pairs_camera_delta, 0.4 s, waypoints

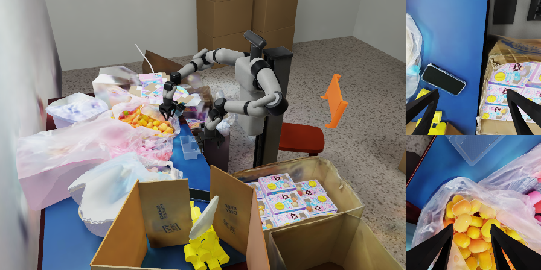R -198 -105 2147, 1 83 56, -53 48 -70, 47. L 35 70 1843, 0 82 57, 94 -20 28, 89. Camera 1296, 0 -83 -56

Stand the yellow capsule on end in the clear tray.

R: position x=-64 y=+14 z=+15 rotation rx=+0.2 ry=+23.3 rz=+16.7 grip=+1
